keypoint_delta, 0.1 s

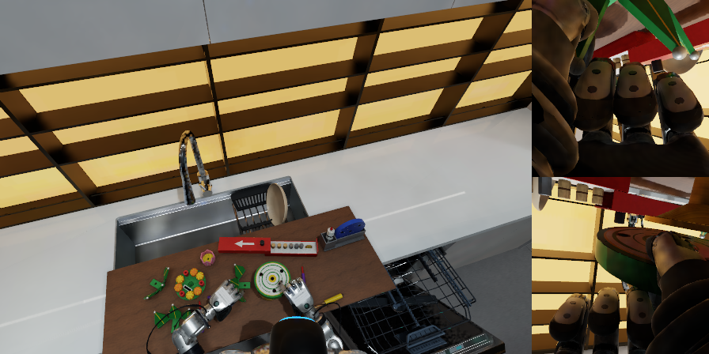R 51 949 294, -59 55 59, 39 84 -39, 23, tips 14 -91 142, 10 -124 142, 12 -90 92, 28 -90 92, 44 -95 87. L -107 978 272, 25 89 37, 71 -43 56, 4, tips -4 105 130, -7 119 129, 0 97 84, 14 99 85, 28 102 82. Camera 1038, -1 78 63, 100 1 0

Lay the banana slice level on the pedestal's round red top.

R493499498506520488488481506t500500500i500500500m500500500 L500500500497502497503498503i500500500
